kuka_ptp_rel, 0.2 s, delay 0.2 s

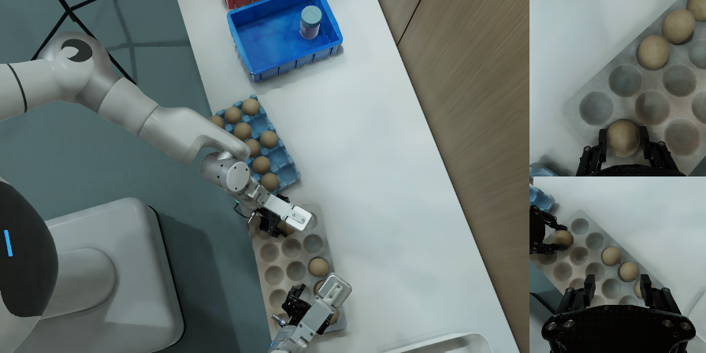R joints 83 56 -90 -86 77 49 13, 559 -215 198, 44 37 -82, 63 -77 -1, 49. L joints -62 13 82 -61 -70 43 4, 565 -40 50, 40 -40 -82, -71 -70 -1, 39. Camera 470 -191 1230, 7 22 -97, 96 -29 0

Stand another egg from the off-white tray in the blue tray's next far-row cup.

R: GRIP(50.0)
L: PTP_REL {A1 -1.47, A2 6.40, A3 -3.37, A4 -7.45, A5 -3.35, A6 4.07, A7 2.57}
L: GRIP(33.4)
